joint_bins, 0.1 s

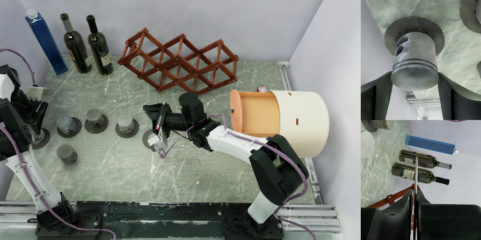R joints 40 96 55 21 -37 -106, 333 63 207, 21 94 -27, 0 28 96, 2. L joints 27 123 101 -69 -1 36, 327 504 69, -1 0 -100, -15 -99 0, 58. Camera -150 -23 944, 52 -3 -85, 0 -100 4

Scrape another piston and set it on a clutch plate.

128 128 128 128 128 128 0 128 128 127 129 128 128 49
